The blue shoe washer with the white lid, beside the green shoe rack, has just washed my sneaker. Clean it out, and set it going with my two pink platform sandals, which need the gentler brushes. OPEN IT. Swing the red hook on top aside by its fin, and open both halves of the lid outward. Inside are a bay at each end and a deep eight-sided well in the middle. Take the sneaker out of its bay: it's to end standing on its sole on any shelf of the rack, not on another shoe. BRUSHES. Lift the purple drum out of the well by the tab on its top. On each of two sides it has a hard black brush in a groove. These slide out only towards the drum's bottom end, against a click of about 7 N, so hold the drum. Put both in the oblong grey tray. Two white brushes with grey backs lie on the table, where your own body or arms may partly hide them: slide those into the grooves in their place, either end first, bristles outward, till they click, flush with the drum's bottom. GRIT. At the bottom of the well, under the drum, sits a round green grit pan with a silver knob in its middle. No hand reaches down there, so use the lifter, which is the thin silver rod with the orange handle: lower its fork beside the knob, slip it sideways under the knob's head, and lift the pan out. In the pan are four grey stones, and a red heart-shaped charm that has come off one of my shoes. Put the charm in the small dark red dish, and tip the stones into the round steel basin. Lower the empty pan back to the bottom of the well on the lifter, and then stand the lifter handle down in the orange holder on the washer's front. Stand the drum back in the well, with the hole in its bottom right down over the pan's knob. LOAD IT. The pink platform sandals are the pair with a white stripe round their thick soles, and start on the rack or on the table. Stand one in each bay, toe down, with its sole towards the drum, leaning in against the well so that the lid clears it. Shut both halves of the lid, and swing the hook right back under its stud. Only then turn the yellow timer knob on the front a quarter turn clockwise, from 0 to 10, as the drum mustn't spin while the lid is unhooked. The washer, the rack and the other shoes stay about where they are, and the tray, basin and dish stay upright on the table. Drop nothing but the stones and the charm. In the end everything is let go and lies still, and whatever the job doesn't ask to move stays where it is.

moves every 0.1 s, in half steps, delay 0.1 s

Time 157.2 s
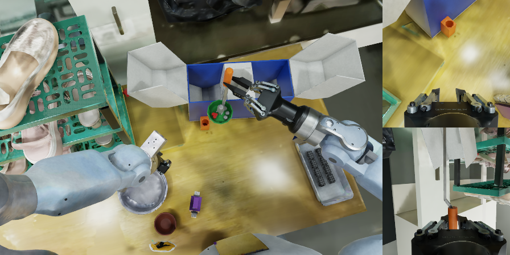C574 R521684331414495550450500413018e659691239 L483765301519595525577502436031e416625254

R469540457499488502490
R466550454498488501490 Le507492504
R477534472500492500490 Le509492505
R480538477500492500490
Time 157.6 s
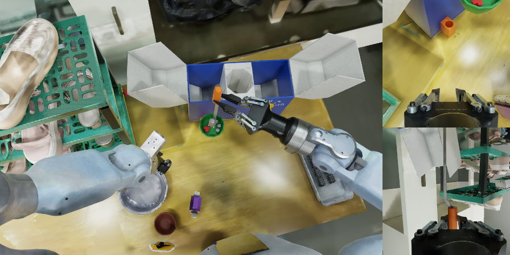C574 R515692323410495543457499410018e657695238 L483765301519595525577502436031e416625254

R475550472502490501490
R470562466500490500490
R479542479498494501490
R480542484499494502490
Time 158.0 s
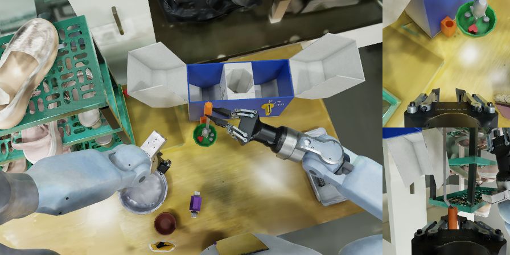C574 R510701317407494537463499407018e654700238 L483765301519595525577502436031e416624254

R475552480502490501490
R471568477500490500490
R481546486
R481548486500494500490
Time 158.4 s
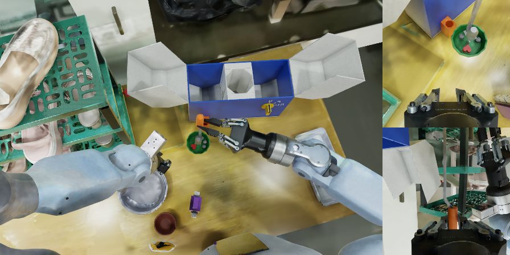C574 R505712313405493532468501405018e650706237 L483765301519595525577502436031e416624254

R474554482502490501490
R470570481500490500490
R480548490
R491552495
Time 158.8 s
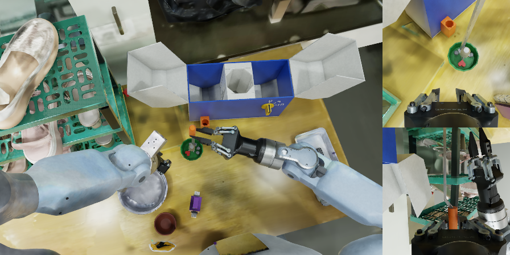C574 R500722310404493526474501403018e645712237 L483765301519595525577502436031e416624254

R493562496500498500490
R492580493
R494554498500498500490
R498542499
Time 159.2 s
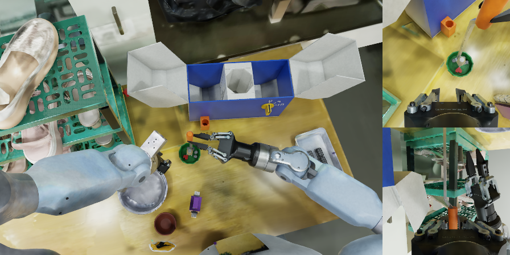C574 R499734309403493525475502403018e642716236 L483765301519595525577502436031e416624254

R499540502
R499530498
R499512498
R502502513
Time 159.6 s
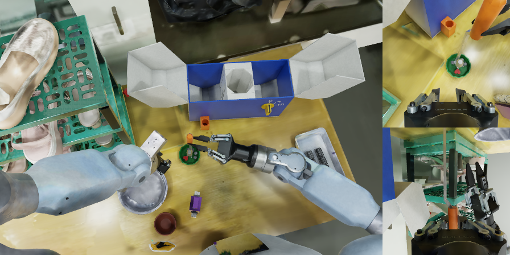C574 R499738309403492525475502403018e640718237 L483765301519595525577502436031e416624254

R505502526
R508502538
R508504536
R504504522
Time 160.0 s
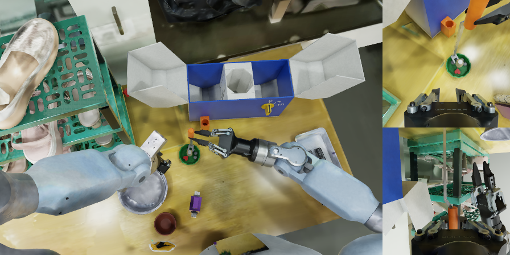C574 R501738315403492524476502403018e640718239 L483765301519595525577502436031e416624254

R500504506
R520484504
R544464507
R540468506
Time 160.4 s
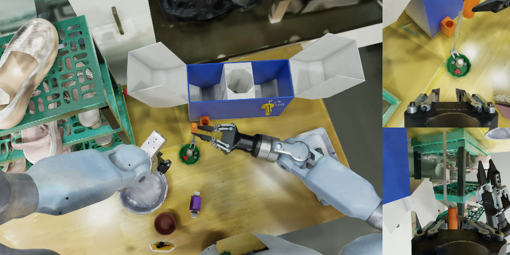C574 R505734318403492525475502403018e642715240 L483765301519595525577502436031e418625256

R541484487 L520518504494500507500
R555492477 L539538508488502511500
R559496476 L549540510488504511500
R536498484 L527526508494502507500
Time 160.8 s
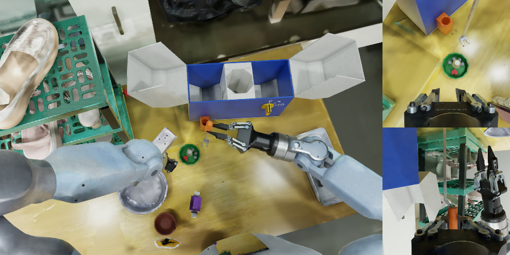C574 R516731315403492525475502403018e649707237 L489771301513598518576502436031e424627263

R529500486 L522520509494502505500
R531496486e513484477 L521522506494500507500e549506539
R529500486e512488474 L524520509496502507500e551504538
R522500488 L515518506496502507500
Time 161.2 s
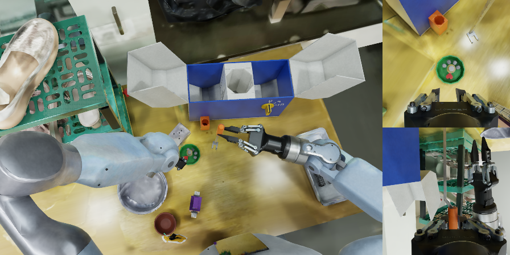C574 R522730313403492524475502403018e653702235 L494775303509599514576502435031e433629271

R518500489 L511516505496500505500
R515500492 L511512505
R512500493e500502479 L510508503498500501500
R511500493e497508474 L508508502497500503500
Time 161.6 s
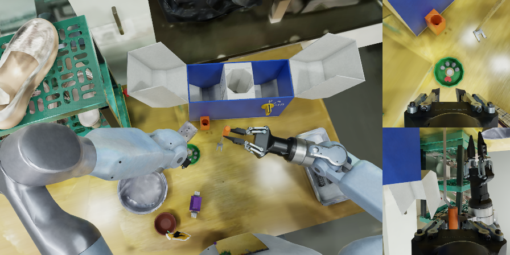C574 R525730312403492524475502403018e655700232 L496778303507599512576503435031e438631274

R511502493 L512508503
R511502493 L510508503498502501500
R511502493 L508508502
R506500495e496506484 L505504504
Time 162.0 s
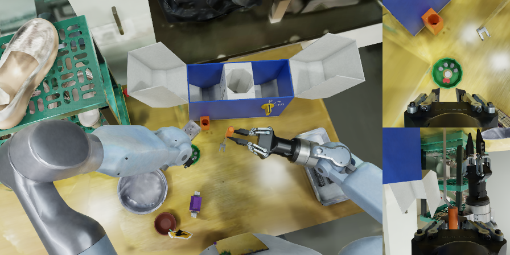C574 R528730312403492525475502403018e655700230 L497779304505599510575503434031e440632276

R501502496e494510486
R499502496
R497504495
R497504495
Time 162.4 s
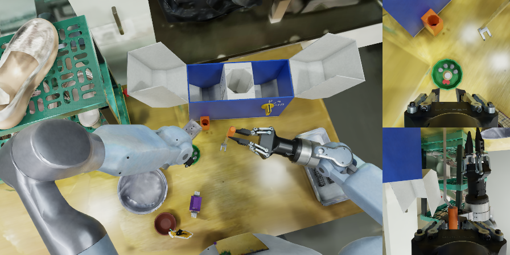C574 R528730311403492524475502403018e654701228 L498779304506599510575502434031e441633277

R499504496
R499504496
R499504496
R499504498
R499504498
R499504498
R499504498
R499504498
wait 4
L503522505499508502494
L503542509499514502494
L502546507498512499500
L498538506498510499500
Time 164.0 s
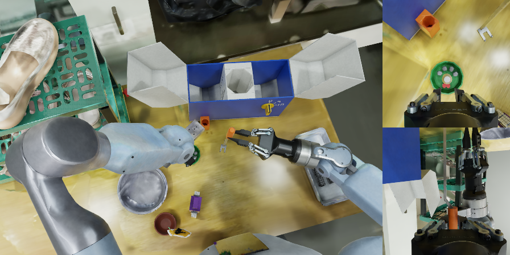C574 R528730311403492524475502403018e654701228 L499785305506599509570502428025e442637278

L499522504500506500500
L500520500e493524502
L500520500e492526500
L501518498
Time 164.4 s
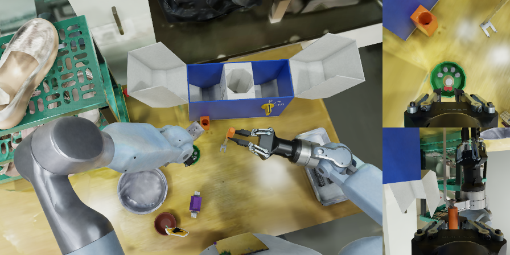C574 R528730311403492524475502403018e654701228 L499790306506599509568502427025e443641280

L499514502
L499512502
L500512500
L501514498
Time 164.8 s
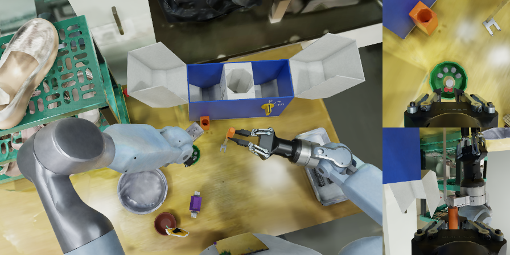C574 R528730311403492524475502403018e654701228 L499792306506599509568502427025e442644280

L499514498
L498508499
Le492510498
Le492508498
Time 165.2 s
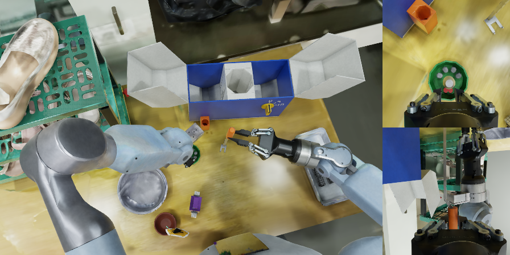C574 R528730311403492524475502403018e654701228 L498794306506599509568503426025e443646280

hold
hold
hold
hold
L500500500500500500475
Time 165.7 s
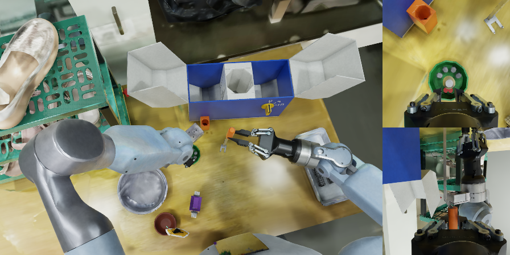C574 R528730311403492524475502403018e654701228 L498794306506599509568502427025e442646280

L500500500500500500475
L500500500500500500485
L500500500500500500485
L500500500500500500485
L500468500
L499438498
